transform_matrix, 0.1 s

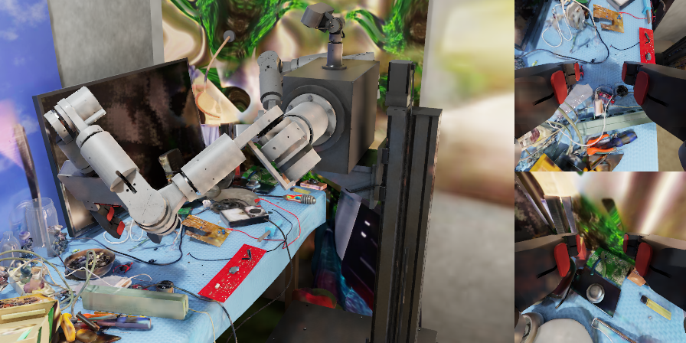R 419 -488 159, 36 -81 -46, -91 -40 1, 106. L 431 339 151, -3 -57 -82, -100 1 2, 106. Camera -420 1593 866, 35 -87 -34, -93 -37 0
right matrix: 0.191 -0.915 0.356 0.419 -0.417 -0.404 -0.814 -0.488 0.889 0.007 -0.459 0.159; gripper: 0.106
left matrix: 0.003 -1.000 -0.025 0.431 -0.818 0.012 -0.575 0.339 0.575 0.022 -0.818 0.151; gripper: 0.106

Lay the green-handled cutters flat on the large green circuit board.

done
